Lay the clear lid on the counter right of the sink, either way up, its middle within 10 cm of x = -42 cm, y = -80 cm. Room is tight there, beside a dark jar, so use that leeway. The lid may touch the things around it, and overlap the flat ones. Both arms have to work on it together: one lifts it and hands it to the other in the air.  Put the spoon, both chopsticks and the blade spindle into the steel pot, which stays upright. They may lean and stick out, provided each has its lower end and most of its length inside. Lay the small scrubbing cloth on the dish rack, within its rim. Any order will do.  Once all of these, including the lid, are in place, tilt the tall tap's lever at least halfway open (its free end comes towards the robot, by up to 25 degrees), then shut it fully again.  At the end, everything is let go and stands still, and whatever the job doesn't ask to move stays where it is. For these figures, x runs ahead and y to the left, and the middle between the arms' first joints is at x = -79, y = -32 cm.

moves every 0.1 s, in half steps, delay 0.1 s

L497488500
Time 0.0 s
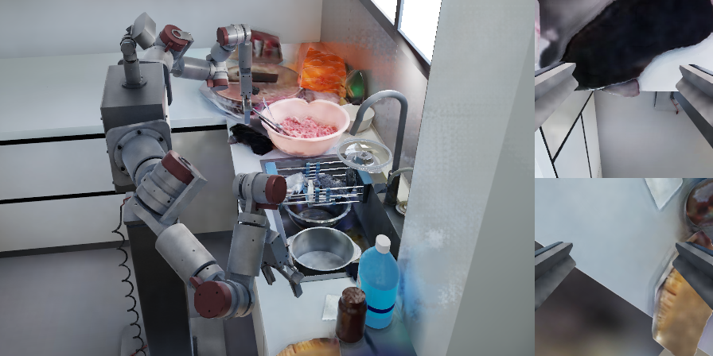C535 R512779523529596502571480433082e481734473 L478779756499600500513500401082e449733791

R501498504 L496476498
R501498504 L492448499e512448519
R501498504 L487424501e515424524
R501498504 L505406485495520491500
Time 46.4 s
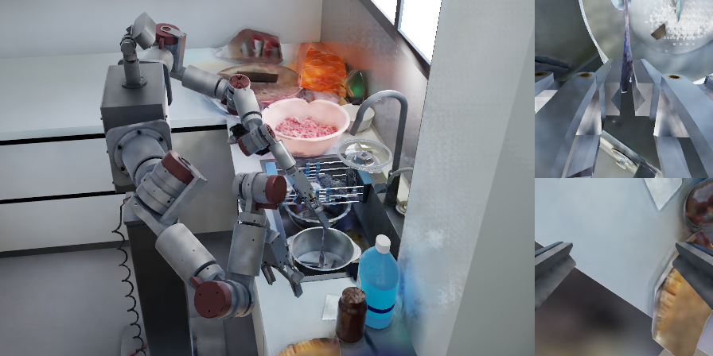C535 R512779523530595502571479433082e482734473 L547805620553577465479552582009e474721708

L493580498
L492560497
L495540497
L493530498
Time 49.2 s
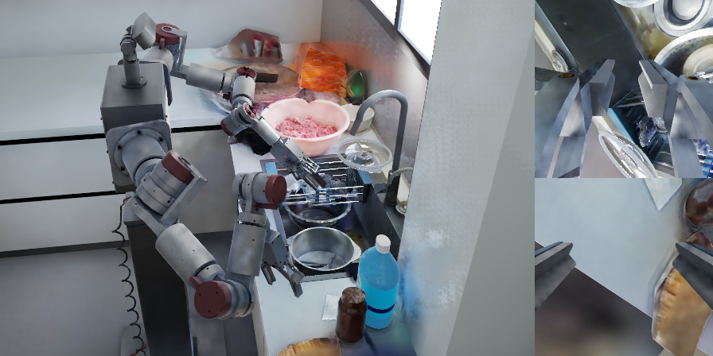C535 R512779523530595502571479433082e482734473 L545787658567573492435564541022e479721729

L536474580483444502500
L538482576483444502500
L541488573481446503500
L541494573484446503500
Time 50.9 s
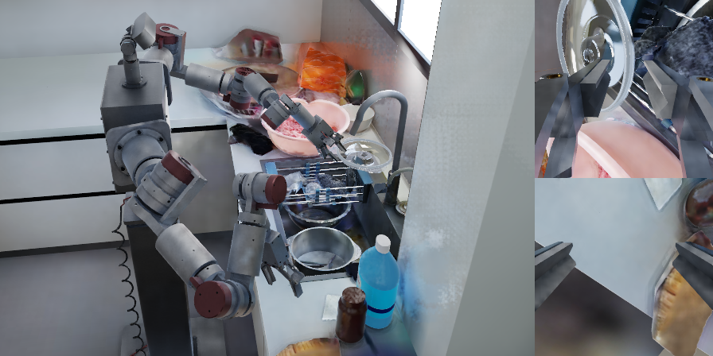C535 R512779523530595502571479433082e482734473 L565783699555577533435564459031e479717720

L526536517
L521532511
L515524508
L511518506
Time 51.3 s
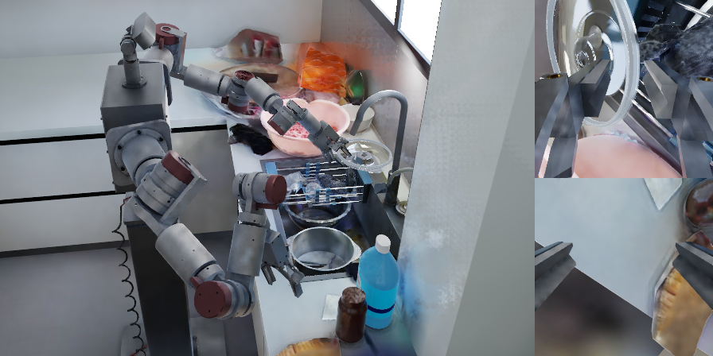C535 R512779523530595502571479433082e482734473 L571791702554577533435564459031e478720718

L504510502500500500469
L500504500500500500469
L500500500500500500482
L500500500500500500489
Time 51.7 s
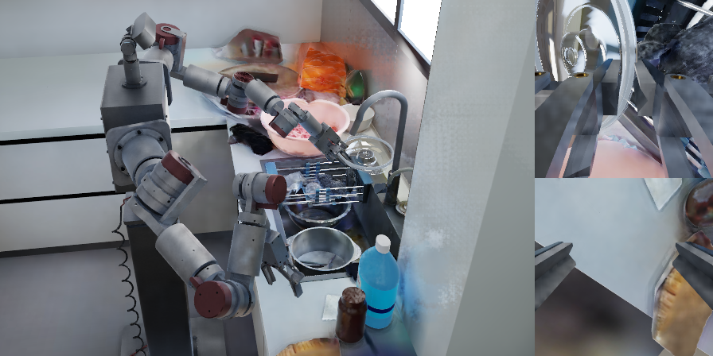C535 R512779523530595502571479433082e482734473 L572793703554577533434564459011e477721717

L500500500500500500489
L500500500500500500489
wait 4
L499492493500506500490
L495486486500512500490
L488476471500524500490
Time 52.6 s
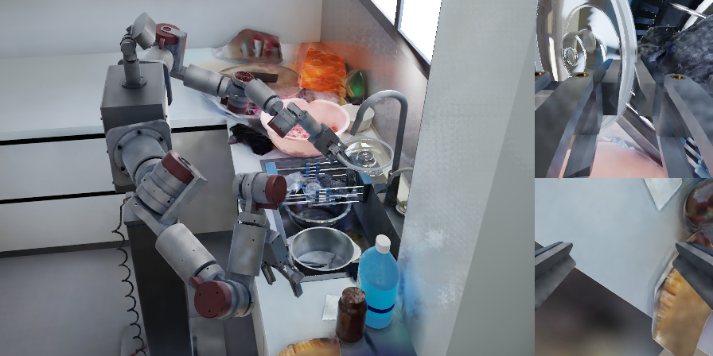C535 R512779523530595502571479433082e482734473 L571793701555577531433563461011e478721720

Re497474479 L480468459500534500490
R504498510e507474486 L465464448500542500490
R509492516502498499500 L452464436500548500490
R515490551507496499500 L426474437499546498490
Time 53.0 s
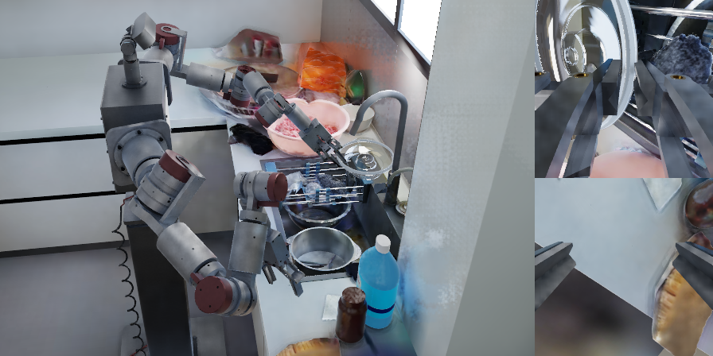C535 R512779524530595502571479433082e484732473 L564786689562578514425563482011e480721732

R520488571510496499500 L404482446499542498490
R526482599514494498500 L393494451500540500490
R532476615516494497500 L391498449500538500490
R532476624516492497500e561494585 L403500428501534502490
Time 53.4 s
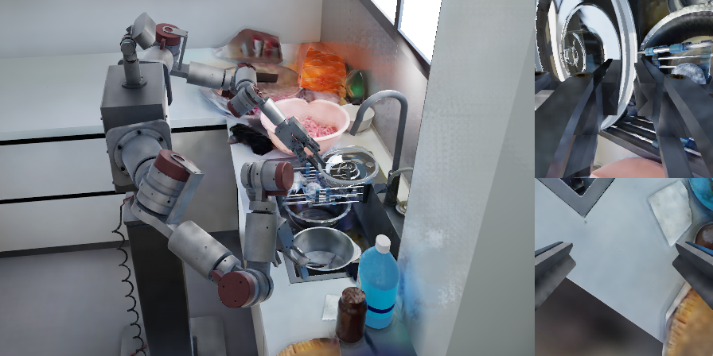C535 R517776540530595511573484434082e493734485 L544782676563577493423564506011e479723743

R530476625514492498500e551490583 L416500411501532502490
R529478624513492497500 L429500392500532500490
R523482626513494497500 L440500383500530500490
R517486626513494497500 L444498379500530500490
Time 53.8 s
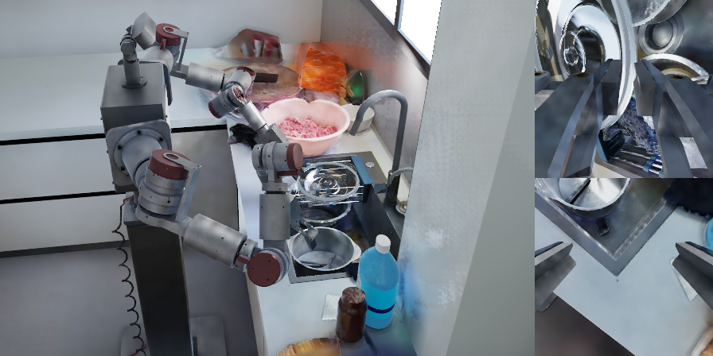C535 R523772565531593521576489436082e503734503 L527782657559578479426563525011e478725738

R513488627513492497500 L444498379499530498490
R510492627511494498500e507510590 L450498395499526498490
R508494624511496498500e500514594 L458498412500522500490
R503498609510496499500 L471498440500514500490
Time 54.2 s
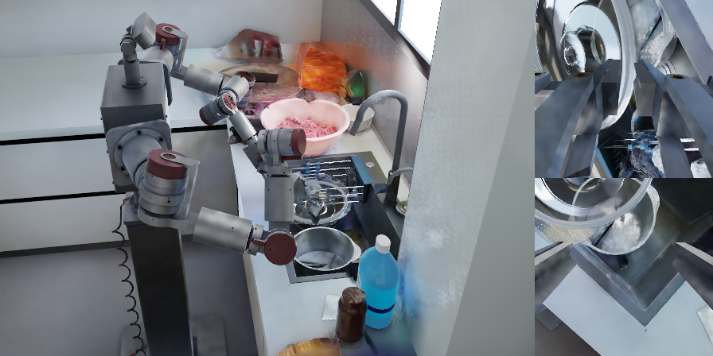C535 R527769591532590531578493438082e506735521 L516782634554577467433563539011e478724725

R504498590507494499500 L481498463500508500490
R505496560504496499500 L491500484
R503498537e488514537 L499500496
R503500519e487514522 Le504490505
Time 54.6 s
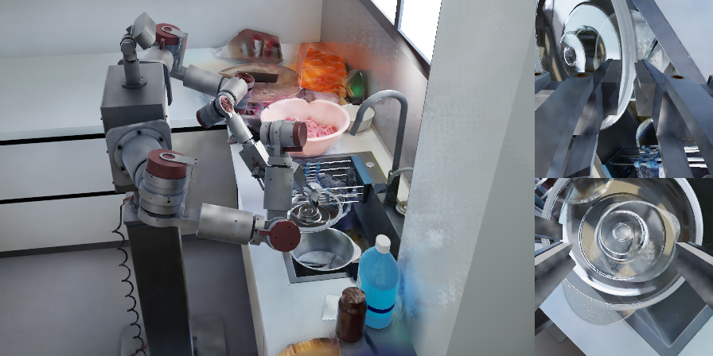C535 R527769607531588535580496439082e505736532 L513782627552577464435563542011e477723721

R501502507 Le504490505
R504500502
hold
R503498500
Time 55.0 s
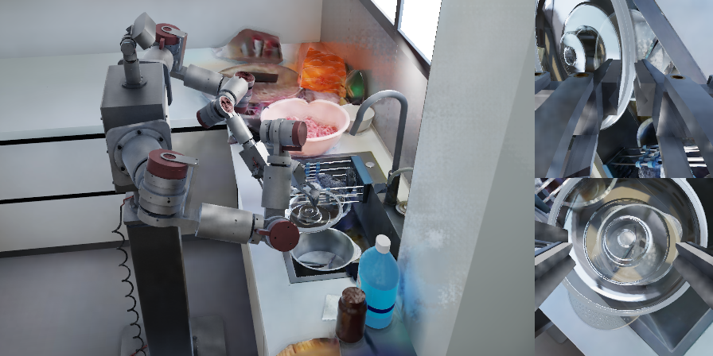C535 R527769609531588536580496440082e504738536 L513782627552577464436563543011e478722721

R503498500
R503500500
hold
hold
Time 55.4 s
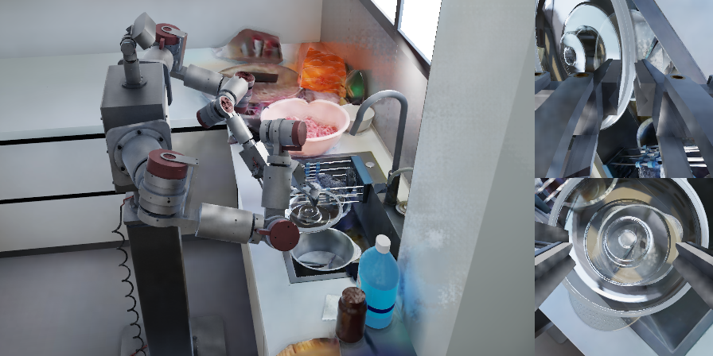C535 R527769609531588536580496440082e504738536 L513782627552577464436563543011e478722721

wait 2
R505508503
R508518506
R516538512502500499500e476536500
R521558518e466550501
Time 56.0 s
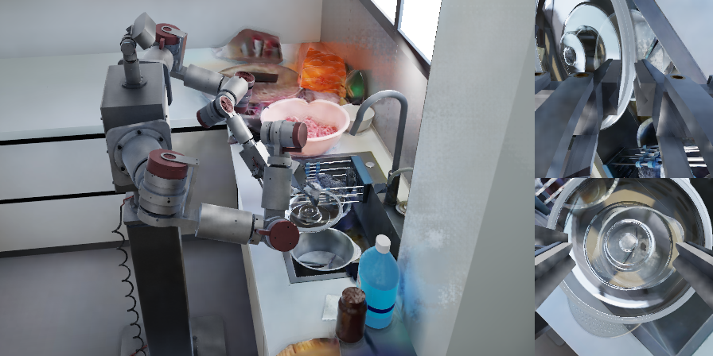C535 R529771610532588536580496440082e503739536 L513782627552577464436563543011e478722721

R516560518
R513550515
R511536512
R507526508e478524511
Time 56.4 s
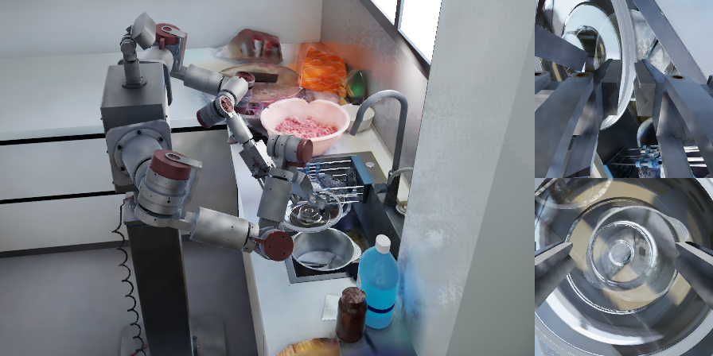C535 R533782614532587537580496440082e498746535 L513782627552577464436563543011e478722721

R503514503500500500460e481520512
R497506503500502500460
R498502501500500500460
R500500500500500500460
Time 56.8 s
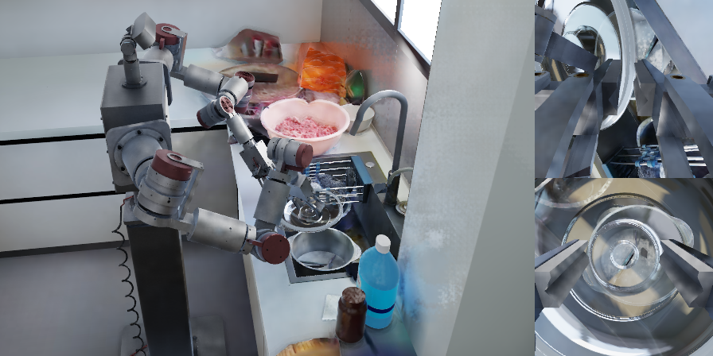C535 R533784615532587537580496440062e496749537 L513782627552577465436563543011e478722721

R500500500500500500460
R500502500500500500460
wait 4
L500500500498500501523
L500498500500500500523
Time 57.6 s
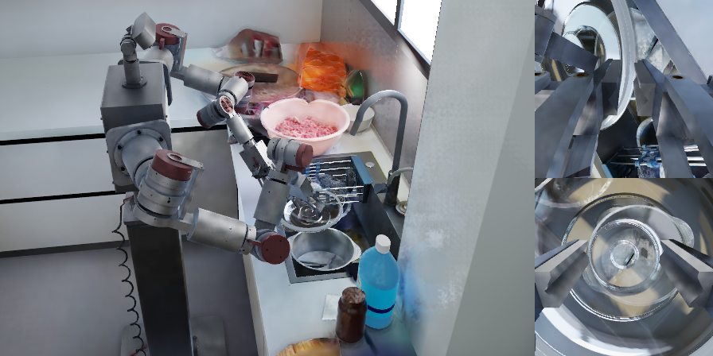C535 R533784615532587537580496440062e495749537 L513782627552577465436563543013e478722721

L499500498500500500518
hold
hold
hold
